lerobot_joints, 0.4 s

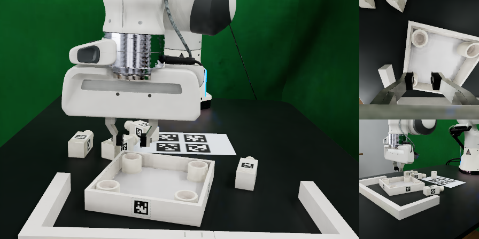R joints -6 22 -6 -135 9 162 28, 500 -118 84, 3 0 -100, 6 100 0, 26. Camera 1087 -109 289, -95 10 -28, 9 99 5
{"j1.pos": -5.7, "j2.pos": 22.4, "j3.pos": -6.4, "j4.pos": -135.4, "j5.pos": 9.4, "j6.pos": 161.6, "j7.pos": 27.5, "grip.pos": 33}

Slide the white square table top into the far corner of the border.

{"j1.pos": -6.8, "j2.pos": 23.3, "j3.pos": -7.4, "j4.pos": -134.1, "j5.pos": 10.8, "j6.pos": 160.2, "j7.pos": 29.4, "grip.pos": 32}
